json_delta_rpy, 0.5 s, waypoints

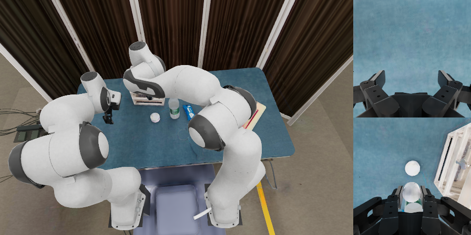R 486 123 264, -1 -1 -100, 99 14 -1, 28. L 406 337 184, 0 -1 -100, -100 4 0, 85. Camera -164 -34 1118, 51 1 -86, -2 -100 -2

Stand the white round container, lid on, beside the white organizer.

{"right": {"position": {"x": 2.5, "y": -5.2, "z": -148.8}, "rotation": {"roll": 0.2, "pitch": -0.2, "yaw": 0.1}, "grip": 0.00}, "left": {"position": {"x": -3.6, "y": 9.6, "z": 4.9}, "rotation": {"roll": 0.1, "pitch": 0.0, "yaw": 1.0}}}
